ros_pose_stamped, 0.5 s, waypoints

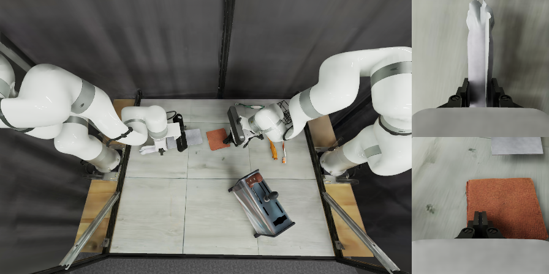R 105 -37 27, -15 65 -75, 98 22 0, 0. L 65 284 38, -2 13 -99, 98 22 0, 27. Camera -276 66 880, 43 0 -90, 1 -100 0
right_pose: {position: {x: 0.1053, y: -0.0366, z: 0.0271}, orientation: {x: -0.586, y: -0.729, z: -0.220, w: 0.277}}
right_gripper: {position: 0.0000}
left_pose: {position: {x: 0.0652, y: 0.2843, z: 0.0383}, orientation: {x: -0.625, y: -0.778, z: -0.044, w: 0.051}}
left_gripper: {position: 0.0270}

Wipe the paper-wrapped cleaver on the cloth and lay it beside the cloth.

right_pose: {position: {x: 0.0884, y: -0.0415, z: 0.1408}, orientation: {x: -0.552, y: -0.740, z: -0.189, w: 0.334}}
right_gripper: {position: 0.0464}
left_pose: {position: {x: -0.0205, y: 0.2897, z: 0.0429}, orientation: {x: -0.638, y: -0.766, z: -0.050, w: 0.056}}
left_gripper: {position: 0.0000}
